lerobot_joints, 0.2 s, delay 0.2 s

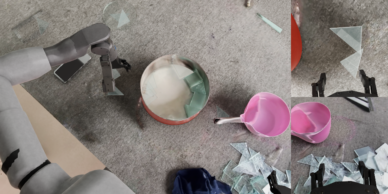R joints -6 17 23 -116 -8 54 48, 467 -320 146, 79 24 -57, 29 -96 0, 72. L joints -48 71 62 -93 20 -26 -71, 401 381 47, 9 -7 -99, -67 73 -11, 72. Camera 153 4 1080, 22 20 -95, 67 -74 0
{"right_j1.pos": -6.5, "right_j2.pos": 17.1, "right_j3.pos": 22.7, "right_j4.pos": -116.2, "right_j5.pos": -8.2, "right_j6.pos": 54.0, "right_j7.pos": 48.4, "right_grip.pos": 100, "left_j1.pos": -48.3, "left_j2.pos": 71.5, "left_j3.pos": 61.9, "left_j4.pos": -92.8, "left_j5.pos": 19.8, "left_j6.pos": -26.5, "left_j7.pos": -71.2, "left_grip.pos": 100}

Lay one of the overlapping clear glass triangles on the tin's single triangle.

{"right_j1.pos": -6.5, "right_j2.pos": 17.1, "right_j3.pos": 22.7, "right_j4.pos": -116.2, "right_j5.pos": -8.2, "right_j6.pos": 54.0, "right_j7.pos": 48.4, "right_grip.pos": 100, "left_j1.pos": -57.5, "left_j2.pos": 69.8, "left_j3.pos": 72.5, "left_j4.pos": -89.9, "left_j5.pos": 22.6, "left_j6.pos": -35.2, "left_j7.pos": -71.2, "left_grip.pos": 100}
